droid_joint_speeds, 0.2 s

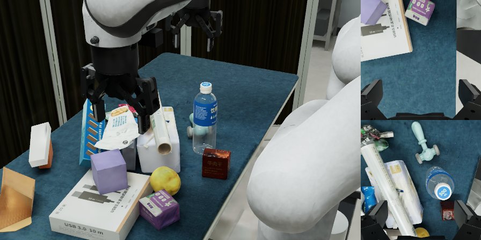R joints 6 -29 4 -146 0 119 41, 391 -184 308, 4 -3 -100, -97 -24 -3, 75. L joints -1 -41 -1 -154 -1 112 44, 324 237 310, -1 -1 -100, -100 1 1, 85. Camera -87 796 703, 40 -77 -49, -89 -46 0

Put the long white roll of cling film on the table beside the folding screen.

[0.13, 0.58, 0.11, 0.32, 0.00, 0.25, -0.24, 0.15, 0.00, 0.00, 0.00, 0.00, 0.00, 0.00, 0.00, 0.00]
